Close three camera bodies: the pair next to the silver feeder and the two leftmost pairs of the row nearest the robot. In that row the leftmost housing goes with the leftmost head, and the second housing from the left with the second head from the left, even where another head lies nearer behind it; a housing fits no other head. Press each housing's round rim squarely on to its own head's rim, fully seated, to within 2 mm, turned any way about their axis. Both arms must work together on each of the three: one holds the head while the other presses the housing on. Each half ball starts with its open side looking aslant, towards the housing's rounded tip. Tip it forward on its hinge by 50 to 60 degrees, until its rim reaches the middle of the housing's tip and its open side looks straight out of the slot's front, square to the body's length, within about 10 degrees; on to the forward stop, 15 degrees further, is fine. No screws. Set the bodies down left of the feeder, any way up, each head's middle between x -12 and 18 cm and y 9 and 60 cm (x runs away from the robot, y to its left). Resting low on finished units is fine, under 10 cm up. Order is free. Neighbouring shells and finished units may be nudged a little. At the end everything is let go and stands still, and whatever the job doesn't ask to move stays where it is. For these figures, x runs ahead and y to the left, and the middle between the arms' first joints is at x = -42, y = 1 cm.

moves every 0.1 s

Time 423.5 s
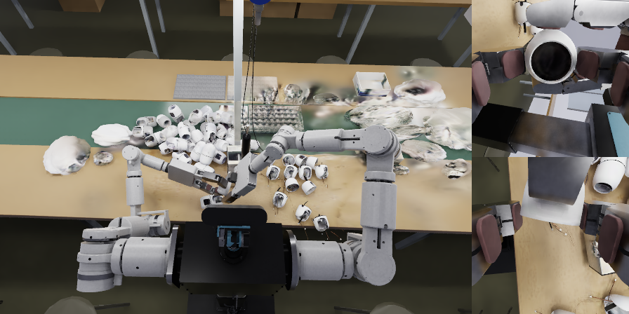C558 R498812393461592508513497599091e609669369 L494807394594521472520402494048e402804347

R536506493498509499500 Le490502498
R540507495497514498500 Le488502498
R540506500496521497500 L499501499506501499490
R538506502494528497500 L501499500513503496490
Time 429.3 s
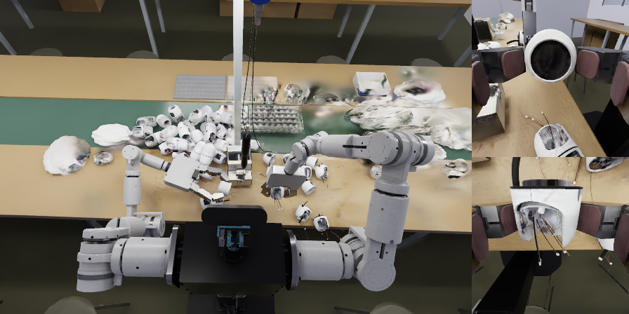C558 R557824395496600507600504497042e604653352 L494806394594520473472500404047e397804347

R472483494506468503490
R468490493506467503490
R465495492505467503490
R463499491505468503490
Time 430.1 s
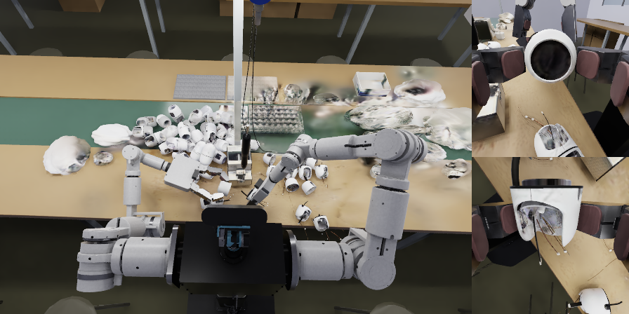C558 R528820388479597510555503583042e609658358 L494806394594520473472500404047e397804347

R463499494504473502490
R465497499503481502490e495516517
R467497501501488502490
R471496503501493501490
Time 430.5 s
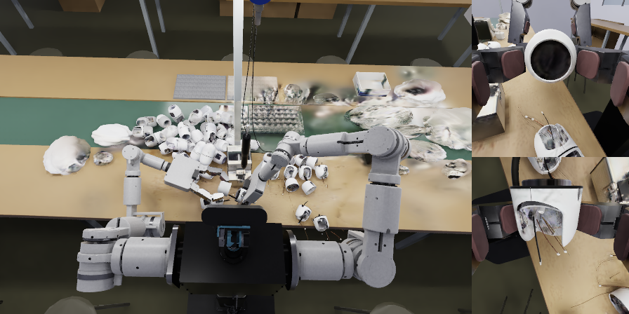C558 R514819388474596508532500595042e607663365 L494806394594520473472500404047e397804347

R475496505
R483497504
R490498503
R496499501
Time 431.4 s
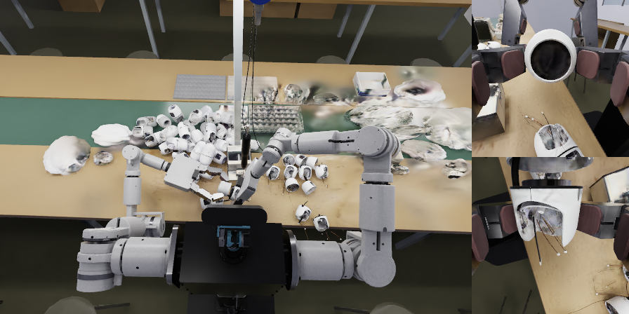C558 R508818390475597508531500595042e601665366 L494806394594520473472500404047e397804347

R496495503499500497490
R495493503499500496490
R494495503
R493497502
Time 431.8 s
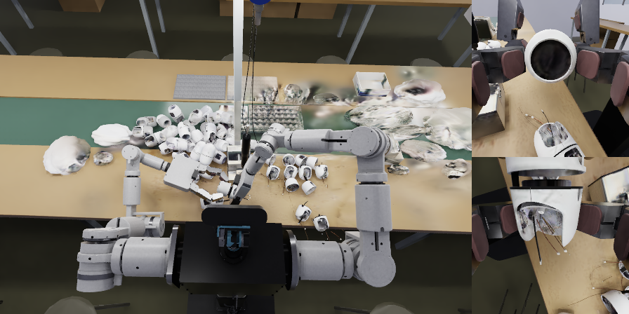C558 R506816391480598506531500595042e596665366 L494807394594521473473500404047e397804347

R493498502
R493499502
R493499501
R494499501
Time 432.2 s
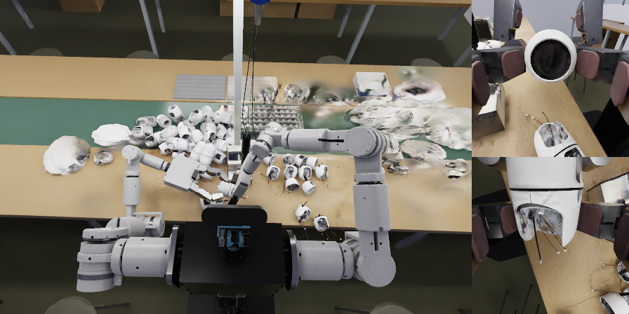C558 R504815392480598506531500595042e594666366 L493807394594521473473500404047e397804346

R495499501
R495499501
R496499501
R497499500
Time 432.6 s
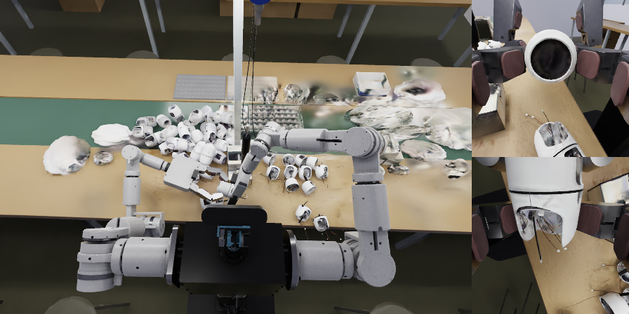C558 R504816392481598506531500595041e593666366 L493807394594521473473500404047e396804346

R497499500
R498498500
R498498500
R497499500
R497499500
R498499500
R498499500
R498499500
R498499500
R497499500
R498498500
R500499499
R502500499
R501500499500500500540
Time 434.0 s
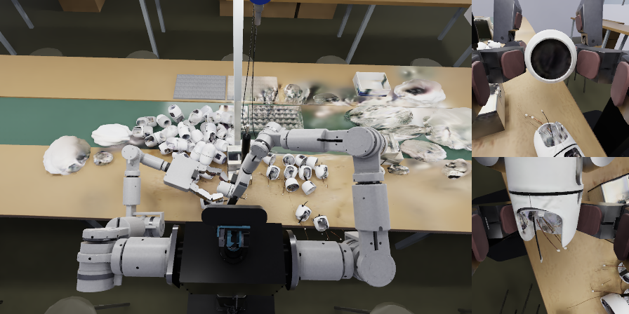C558 R504816392480598506531500595041e594666366 L493807394594521473472500404047e396804346

R500500500500500500540
R499500500500500500540
R500500500500500500527
R500500500500500500524
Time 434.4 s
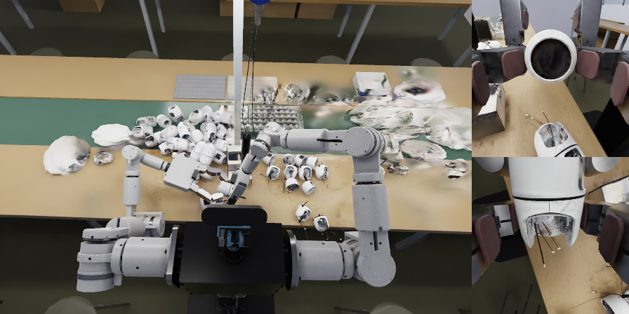C558 R503815392480598506531501595095e594666366 L494807394594521473473500404047e397804346

R500500500500500500510
hold
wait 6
R503495499
R505490499
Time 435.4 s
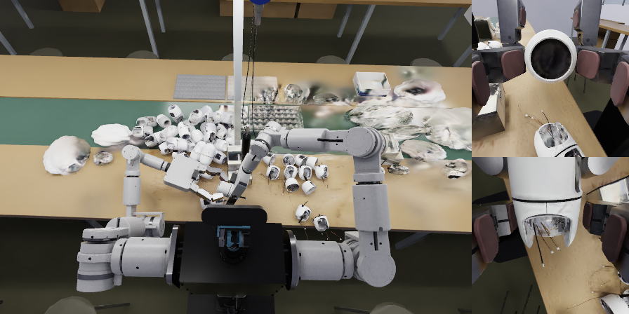C558 R503814393479598507531500595101e596665365 L494807394594521473473500404047e397805346

R511479499501499502500 L500500500500499500490
R517470498501497503500 L500500501500497499490
R520467497502494508500 L500501502499494498490
R521469495503492513500 L500502503499492498490
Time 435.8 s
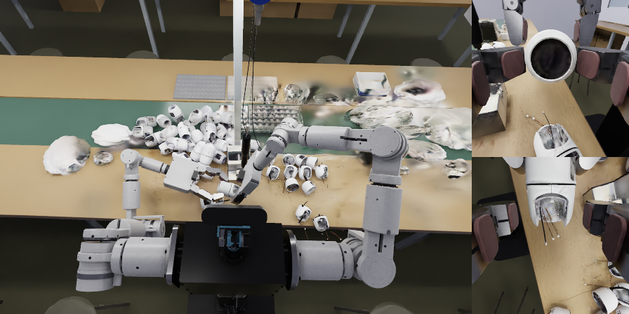C558 R510802390471595507524500597101e614663362 L494807394596519478478500402047e397807341

R522475490504491520500 L500503503500491497490
R519479486504489526500 L500502503500490496490
R518486485502489526500 L500503503499489497490
R515491489500490524500 L500503503499489497490e504513463
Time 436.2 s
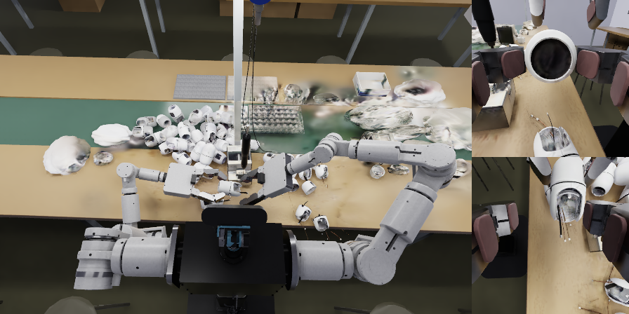C558 R517795385439579504505499600101e655678358 L494807396599514493493501400047e400812329

R508497495499492515500 L500502503500490497490e502510466
R503503501498493506500 L499503502500492497490
R496505503499494500500e490502511 L500502501499494498490
R493508505499497497500e478487512 L500501501499496499490
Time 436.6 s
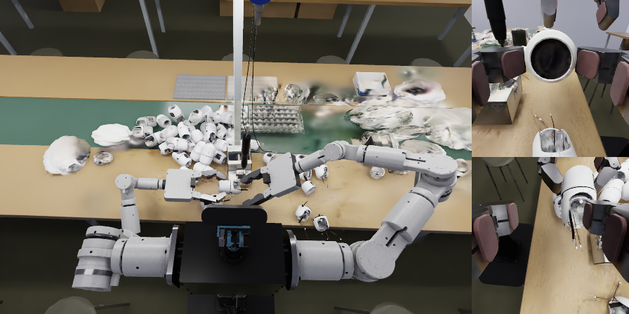C558 R517796384433574496495501600101e665692359 L494808397599511503503500400047e402815318

R494506502500498496500 Le494502491
R495504500 Le490501494
R497502500
R498502500500500499500
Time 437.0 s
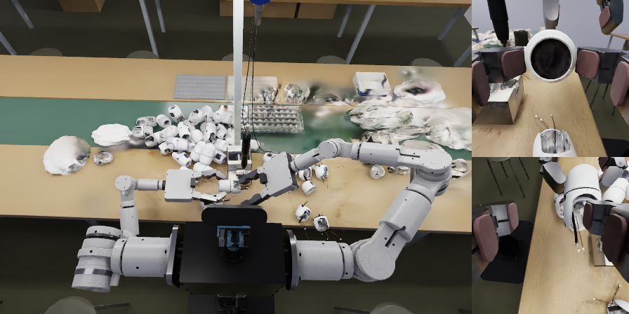C558 R515797384435575495494501600101e660689361 L494808398599510504505500400047e400816316

Re494492500
Re496493499
hold
hold
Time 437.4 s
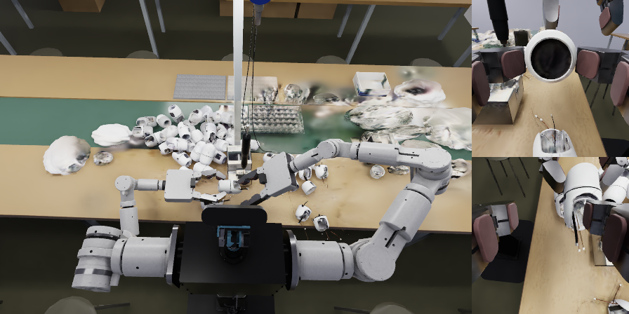C558 R515797384435576495494501600101e658686361 L494808398599510505505500400047e400816316

hold
R498503501502501498500
R496507501503501495500
R494510500504500494500
R492512500504500494500
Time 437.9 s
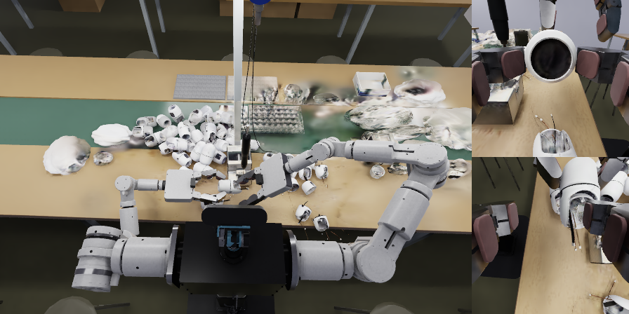C558 R513800386440580500496497600101e651681363 L494808398599510505505500400047e400816316

R491511499502500495500
R491509499501500495500
R492508500501500497500
R493508500501500498500
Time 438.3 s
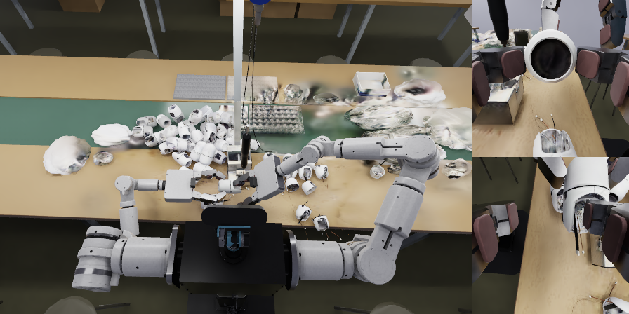C558 R509804385445583501495496600101e642676365 L494808398599510505505500400047e400816316

R495508499
R496507499
R498506500
R498505500
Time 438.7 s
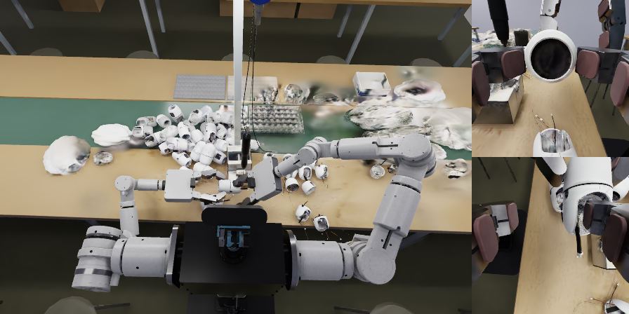C558 R508807385445584501496496600101e639676366 L494808398599510505505500400047e400816316

R499503500
hold
hold
hold
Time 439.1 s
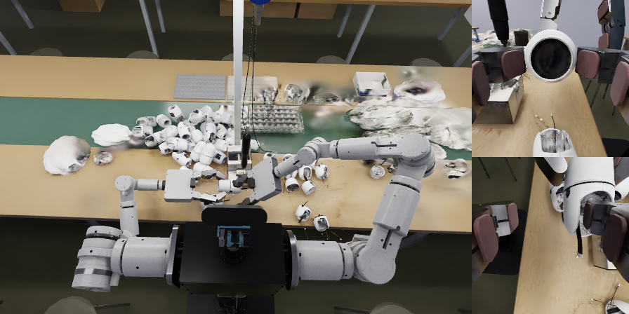C558 R508807385445584501496496600101e638676367 L494808398599510505505500400047e400816316

R499502499499499499500
R498504499
R497505499500500498500
R498506499500500496500
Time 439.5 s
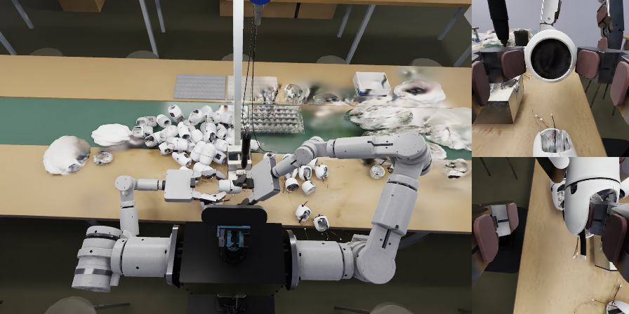C558 R508810385448585500495497600101e636676368 L494808398599510505505500400047e400816316

R498506499500500496500
R499505500500500496500
R500504500500499497500
R500504500501500498500
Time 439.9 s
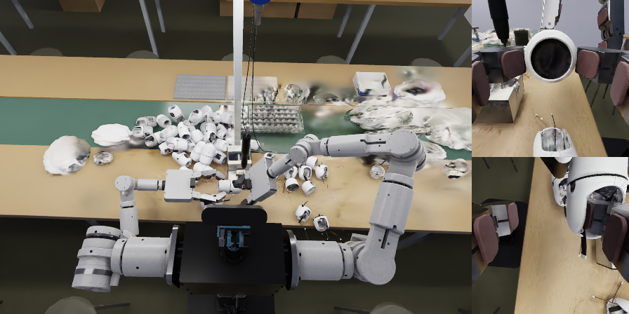C558 R507812385452588500495497600101e630674369 L494809398599510505505500400047e400816316

R503501500
R505498500500500501500
R505493500499499504500e522510499
R505489500499500505500
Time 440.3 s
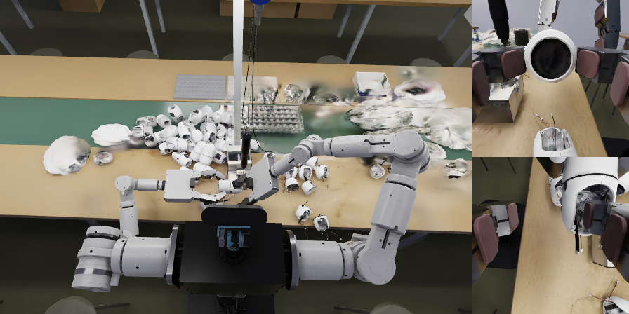C558 R509810386449586501495496600101e635675367 L494809398599510505505500400047e400816316

R506484500500501505500
R507480500500500505500
R512479500499500508500e544518489
R516478501499500510500
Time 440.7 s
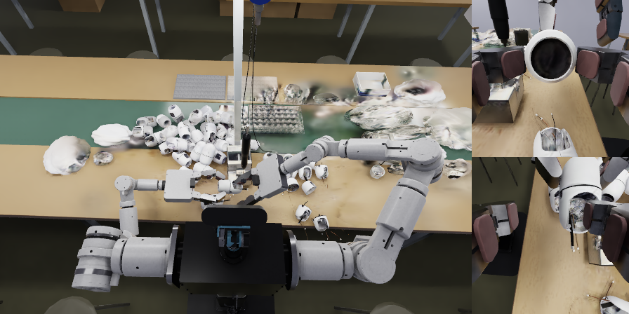C558 R513801386441581500495496600101e649679363 L494809398599510505505500400047e400816316

R516482501499501509500
R513485502499501508500
R508493500499500505500
R503498500
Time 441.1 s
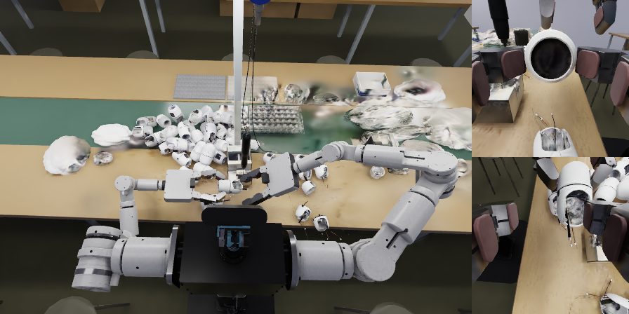C558 R517797386434575500496496600101e662687358 L494809398599510505505500400047e400816316

hold
hold
hold
R504502502499503499490 L494500499
R509504505498506497490 L488500499
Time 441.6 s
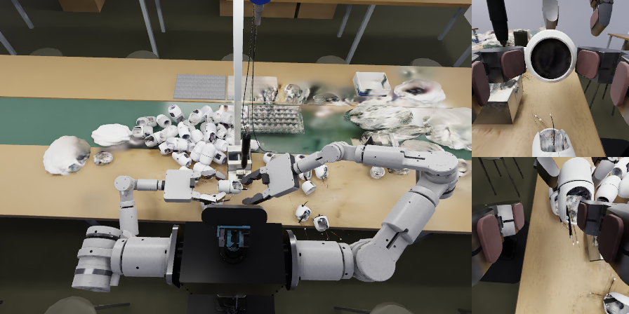C558 R518797386435576500498498600088e662685357 L493808397599510504504500400047e399816316

R519507511496512495500 L476503498500498500490
R527510516494517493500 L466504496500496500490
R538514520492523490500 L454508494500495500490
R544516524490528488500 L446509493500494500490
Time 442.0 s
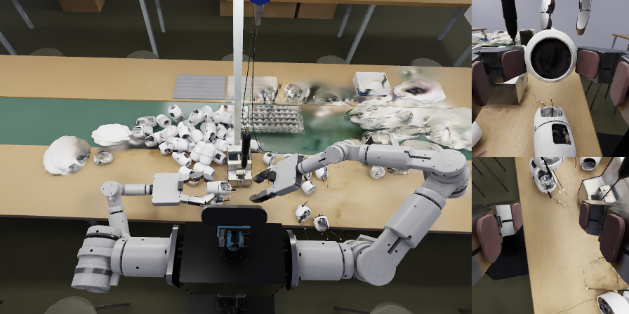C558 R531803392446584509528508596091e658675352 L477810395599509510510500400047e393816310

R546516525490528488500 L444511493500494500490
R545517526491527488500 L445512493500494500490
R545517525491527488500 L444512493500493501490
R545516525491527488500 L443512492499493501490
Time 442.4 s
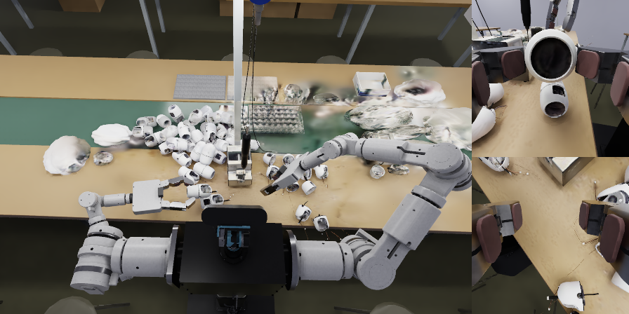C558 R550810402466593514567513573091e645662349 L453814392598509519519501402047e383815302

R544516526491528489500 L445512492499493500490e486496486
R544517525490528489500 L447512493500494500490e488496490
R546518525490528488500 L456517495500495500490
R545518527490528488500 L464523496500495500490
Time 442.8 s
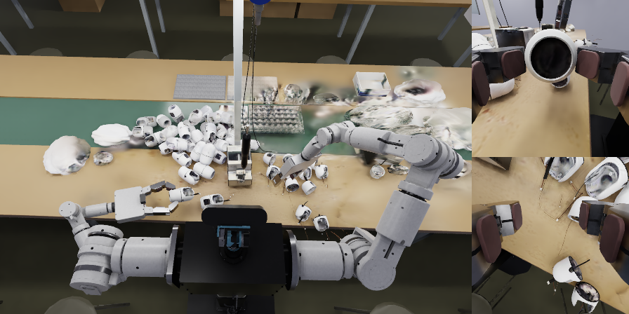C558 R570817413487599509593509536091e628658354 L433821390596510527527501404047e377814298

R539516523491524489500 L478529497500497500490
R532514519492520491500 L489533500
R522509512495513494500 L496531503
R514506508497508496500 L499527505
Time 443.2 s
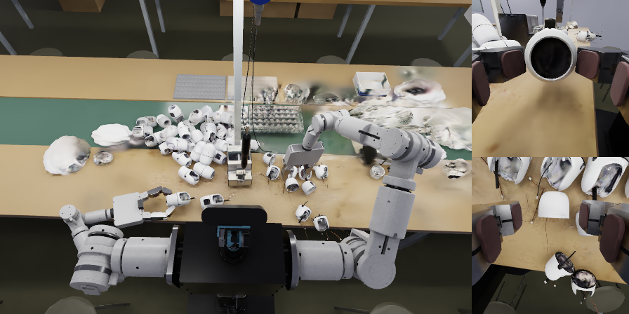C558 R582821419500600501599500511091e618662361 L429834390595510529529501404047e375813298

R506503504499504499500 L500519507
R501502502 L500512507
L500507505
L500505503
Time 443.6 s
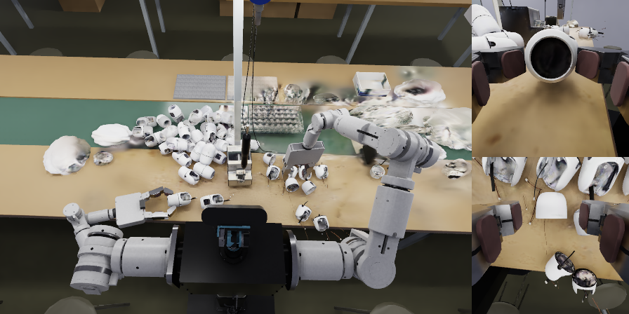C558 R583822420500600501600500509091e617663362 L429838392595509529529500404047e374813301

L500502502
hold
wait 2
R499508499 L500500500500500500540
R497516498499499500500 L500500500500500500540
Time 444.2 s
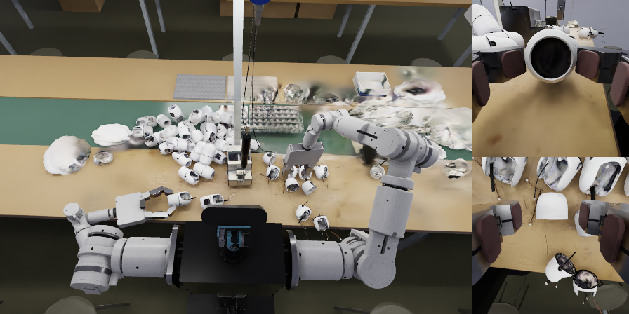C558 R582824420500600500600500509091e616664363 L429839392595509529529500404063e374813301

R496527497 L500500500500500500540
R495534498500499499500 L500500500500500500526
R496530497 L500500500500500500527
R497523498 L500500500500500500510
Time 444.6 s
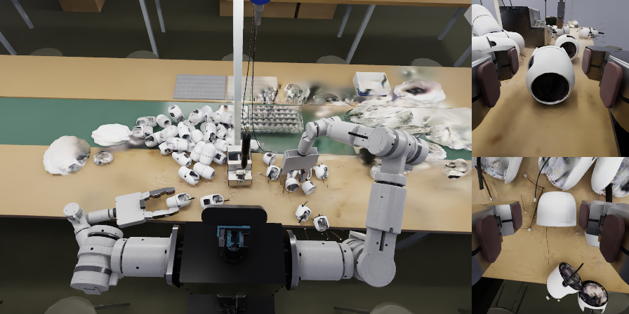C558 R580835420501600501599499510091e614670368 L429839392595509529529500404102e374813301

R496517498 L498495500
R493512498 L497489499
R494514499 L494477498
R497517499 L492466497
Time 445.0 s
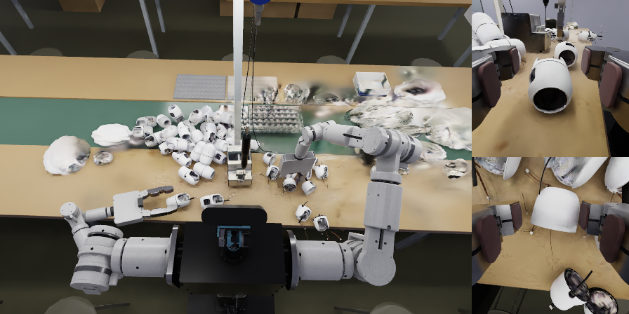C558 R578842419501600500599499510091e612673371 L427831392595509528529500404102e373813300

R500515499 L493457498
R500511499 L495453498
R500506499499500500460 L497465499
R500502500500500500460 L498478499
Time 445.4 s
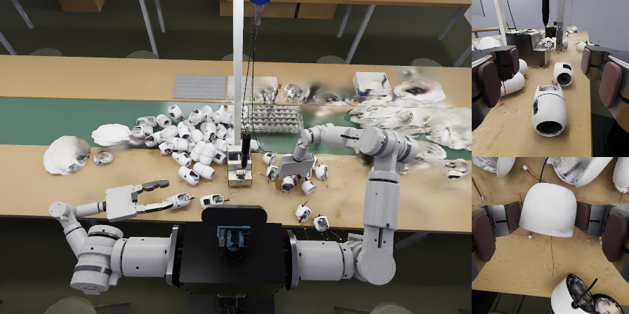C558 R578846419501600500599499510062e611676373 L426815391595509529529501404102e372812300

R500501501500500501460 L499490500e503501503
R500500499500500500460 L500497500e505501503
R500500500500500500460
R500500500500500500460
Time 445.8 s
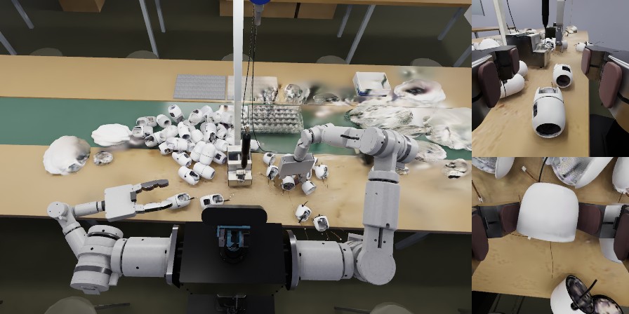C558 R578846419501600500599499510050e611676373 L425814391595509528528501404102e372812300

hold
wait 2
R500499499 L504499501496500500500
R500497499 L509498501493500500500
R500494498 L521497501487502501500
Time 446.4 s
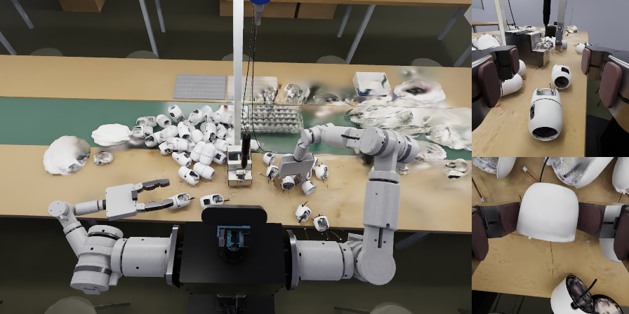C558 R578845419501600500599499510050e612675373 L428813392595512527528492404102e372812301

R500491498 L530496502481503501500
R500482498 L539494503476504501500
R500475497 L545493504471505501500e502499530
R493469496501495501490 L547492505470506502500e503498538
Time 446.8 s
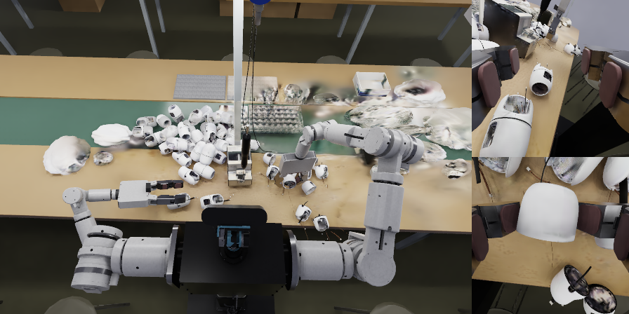C558 R578837418501600500599499512050e613670369 L445811393596522515524455414102e373812309

R488465495502492502490 L548490506471505502500
R477463490504486504490 L547491505471505501500
R468464486506480505490 L546491504472505501500
R461471481507477505490 L546492504471505501500
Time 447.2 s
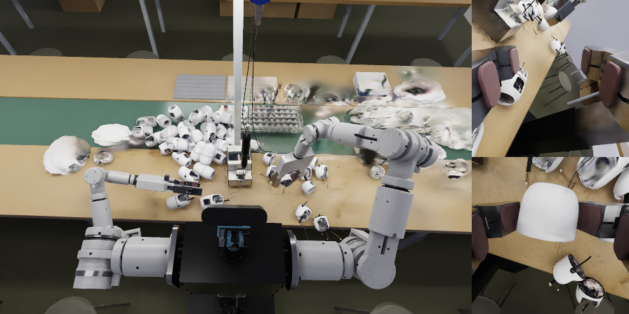C558 R567823412495600505594503535050e616661360 L464808394596527497520422441102e375809326

R457478479507475506490 L547491505470505501500
R453486476507473506490 L548493503471505501500
R450492475507472507490 L548495501472505501500
R449495474507471507490 L542498498477504501500
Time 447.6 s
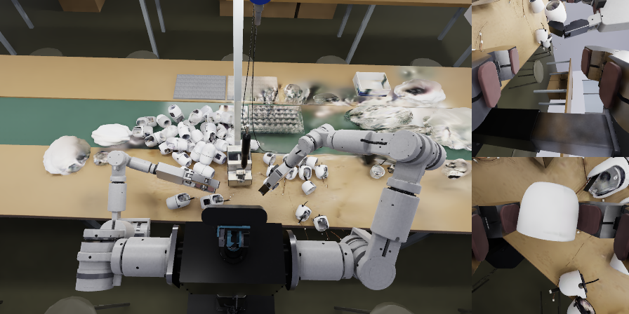C558 R547818403482598512571505570050e620658356 L484806395595524480519404478102e382805341

R450496475507472507490 L537500497481504501500
R449498473507472506490 L525502496487503500500
R449498472507472506490 L516502496493501500500
R451497475506474506490 L507501498
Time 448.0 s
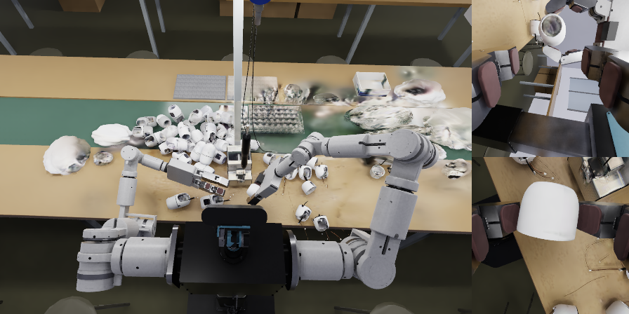C558 R526816394468594512536501593050e621661360 L493806394594521473520402494102e387804345

R454497480505478505490
R457496489504485504490
R460496495502489503490
R468495501501494501490
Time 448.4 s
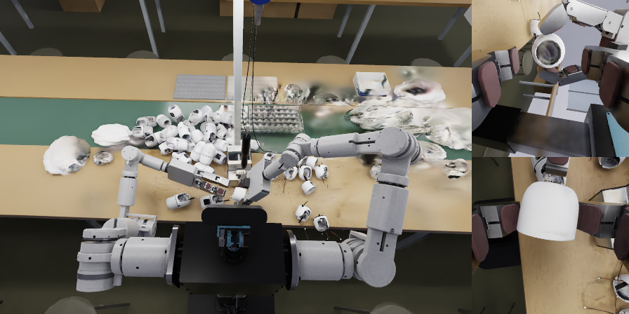C558 R508815389461592508515497599050e617665365 L494806394594521473520402494102e388804345

R474495504
R482497504
R489498502
R495499501
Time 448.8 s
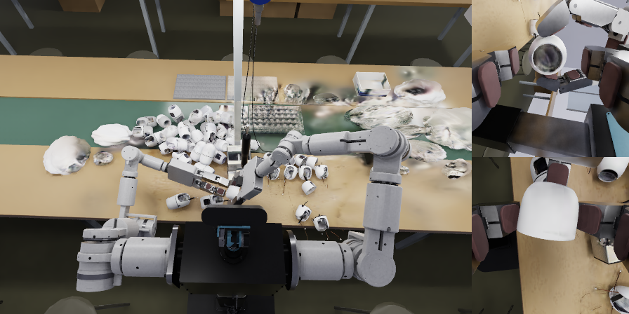C558 R502814391461592509514497599050e611666367 L494806394594521473520402494102e388804345

hold
hold
hold
R498499501
R495498502
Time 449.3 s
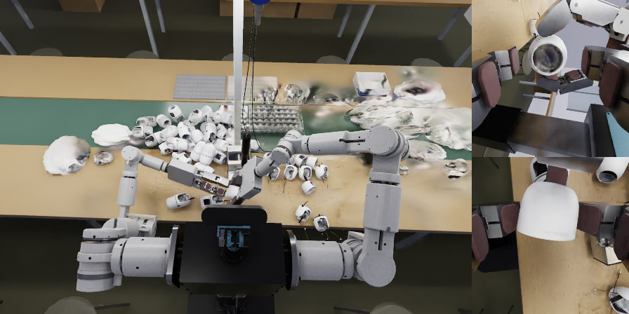C558 R501813391461592509514497599050e610666367 L494806394594521473520402494102e388804345

R491497504
R488496505
R487495506500501500490
R487495506
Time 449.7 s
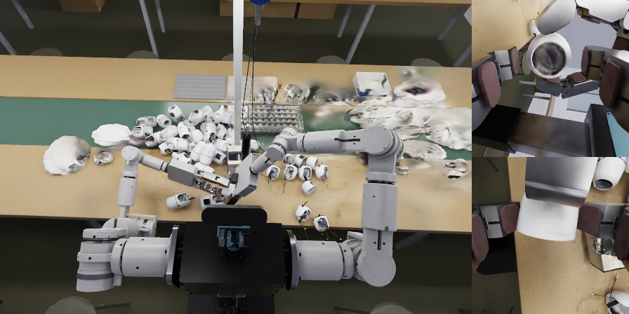C558 R496812394461592509515497599050e607667367 L494806394594521473520402494102e388804345

R490496504
R492497503
R495498502 L500500500500500500460
R497499501 L500500500500500500460
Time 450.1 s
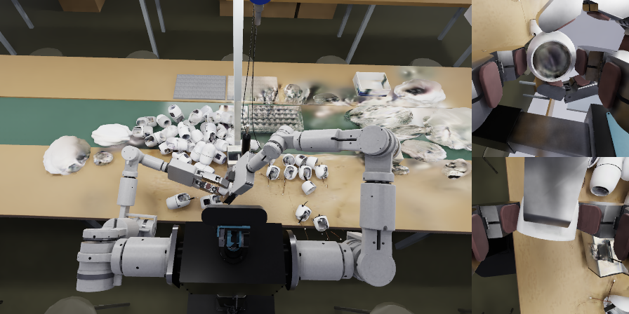C558 R493810395461591509515497599050e605667368 L494806394594521473520402494064e388804345

R496500501 L500500500500500500460
R495500501 L500500500500500500460
R496500501 L500501500500500500463
R496499501 L500500500500500500463
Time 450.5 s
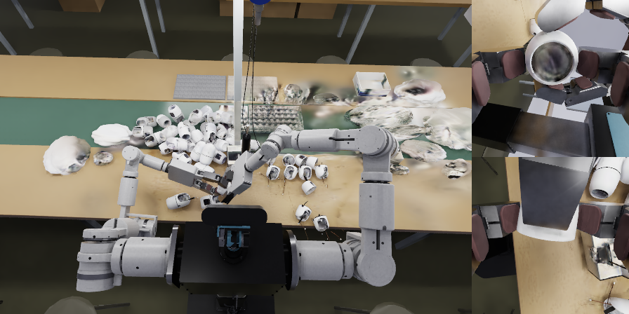C558 R492810396461592509515497599050e603667368 L494806393594521473520402495049e388804345

R497499501 L500500500500500500463
hold
hold
hold
R500500500500500501540
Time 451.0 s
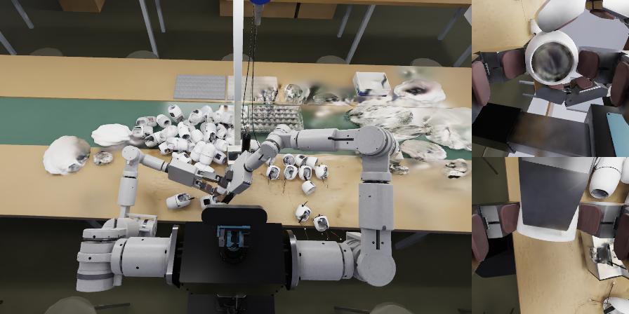C558 R492810396461592509515497599050e603667368 L494806393594521473520402495049e388804345

R500500500500500501540
R501500500500500500540
R500500500500500500509
R500500500500500500507
